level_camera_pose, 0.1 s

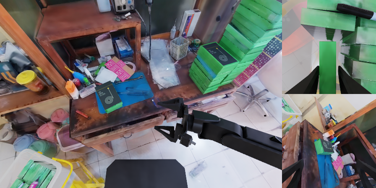R 62 427 169, -96 10 26, 7 -82 57, 99. L -554 761 -197, -42 90 13, 29 -1 96, 35. Base. Camera 581, -1 85 53, 100 1 0
R515607292404510526507418557099 L362690201458590513529499596035 B500500500

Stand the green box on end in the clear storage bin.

R515607292404510526507418557100 L362690200458590512529500596044
